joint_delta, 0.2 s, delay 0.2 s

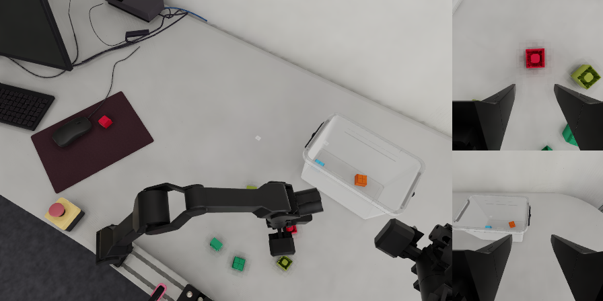R joints -1 69 74 -44 0 0, 351 -302 329, 77 -2 -63, -2 -100 0, 53. L joints -49 124 94 -50 1 5, 297 -50 65, 11 -15 -98, -80 -59 0, 53. Camera 53 -29 935, 37 23 -90, 53 -85 0

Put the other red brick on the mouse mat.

R500500500500500500501 L490501505497501505501
